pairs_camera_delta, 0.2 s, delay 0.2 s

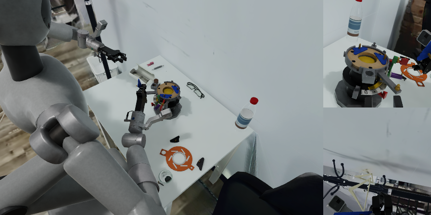R -81 -94 912, 12 -89 44, 19 45 87, 5. L -199 -245 1005, 86 47 -22, -45 49 -74, 23. Camera 878, 0 -63 -78

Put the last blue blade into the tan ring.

R: position x=+0 y=+0 z=+0 rotation rx=+0.0 ry=+0.0 rz=-0.1 grip=-5 | L: position x=+15 y=+49 z=-29 rotation rx=-15.6 ry=-3.4 rz=-4.0 grip=-1
